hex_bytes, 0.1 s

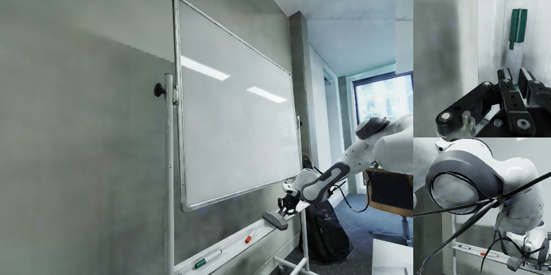R 456 404 1120, -38 83 41, 56 56 -60, 16. Camera 439, 0 -8 100, 100 3 0

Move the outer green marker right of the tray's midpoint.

7FD80078D800800800A5C
